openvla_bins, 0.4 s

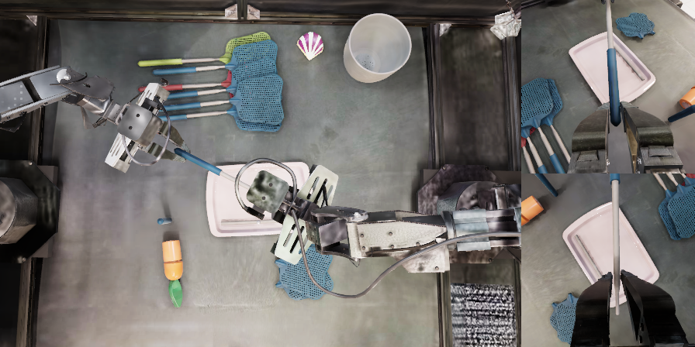R 31 51 689, -41 -11 91, 46 -88 10, 7. L -138 -36 709, 67 46 58, -48 87 -13, 11. Camera 854, 4 -10 -99

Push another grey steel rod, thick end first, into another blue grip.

126 126 129 128 128 128 0 130 128 121 140 106 130 0
